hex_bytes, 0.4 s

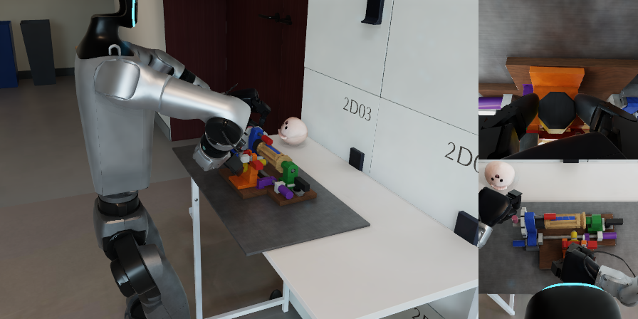R -6 454 983, 54 80 26, -44 0 90, 33, tips -16 64 128, -16 105 125, -50 44 59. L 62 420 1190, 49 86 -15, 81 -51 -28, 0, tips 5 81 118, 7 87 124, 46 41 54. Camera 514, 0 40 92, 100 -1 0

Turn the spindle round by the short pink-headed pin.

800800800800800800FFF8008008008008008008008008007FC8027FE800800800FFF800800800800800800800800800
